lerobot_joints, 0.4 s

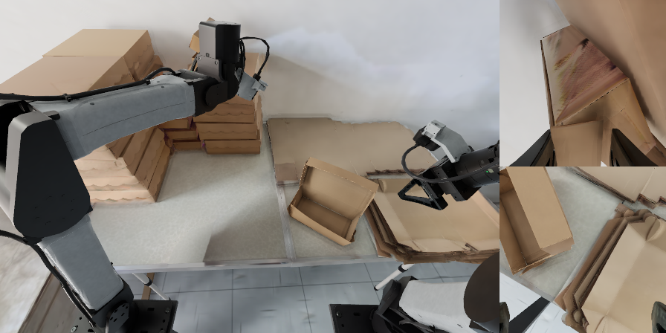R joints -39 71 70 -80 -28 -70, 216 -346 211, 40 28 -87, 56 -83 -1, 94. L joints -33 102 90 1 -41 116, 499 79 355, 98 14 -14, -20 53 -83, 37. Camera -82 -12 572, 69 4 -72, 3 -100 -3
{"right_j1.pos": -38.7, "right_j2.pos": 71.0, "right_j3.pos": 69.9, "right_j4.pos": -80.2, "right_j5.pos": -28.0, "right_j6.pos": -70.2, "right_grip.pos": 96, "left_j1.pos": -32.9, "left_j2.pos": 102.0, "left_j3.pos": 90.4, "left_j4.pos": 0.6, "left_j5.pos": -40.8, "left_j6.pos": 116.1, "left_grip.pos": 38}

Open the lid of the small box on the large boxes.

{"right_j1.pos": -38.7, "right_j2.pos": 71.0, "right_j3.pos": 69.9, "right_j4.pos": -80.2, "right_j5.pos": -28.0, "right_j6.pos": -70.2, "right_grip.pos": 96, "left_j1.pos": -32.8, "left_j2.pos": 101.1, "left_j3.pos": 90.3, "left_j4.pos": -0.8, "left_j5.pos": -40.1, "left_j6.pos": 115.9, "left_grip.pos": 32}
